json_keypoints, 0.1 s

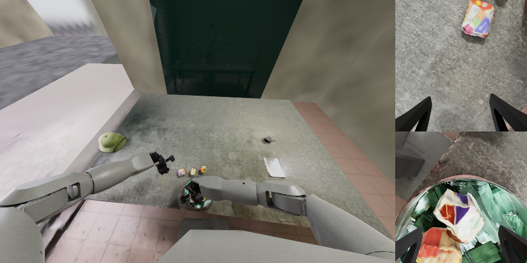R 308 95 115, -9 11 -99, 81 59 0, 89. L 483 323 162, 6 -12 -99, -86 -52 1, 66. Base. Camera 158 60 1028, 63 1 -77, 1 -100 0
{"right": {"points": [318.1, 81.5, 234.1, 263.8, 62.8, 115.5, 351.9, 126.9, 115.1]}, "left": {"points": [476.5, 337.6, 280.7, 446.6, 300.9, 162.3, 520.3, 345.6, 161.3]}, "base": [0.0, 0.0, 0.000]}

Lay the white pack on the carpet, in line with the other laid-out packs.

{"right": {"points": [319.7, 84.7, 222.4, 266.9, 66.7, 102.9, 355.6, 131.0, 104.3]}, "left": {"points": [476.5, 337.7, 280.7, 446.2, 300.7, 162.4, 520.7, 345.9, 161.3]}, "base": [-0.1, -0.1, 0.000]}
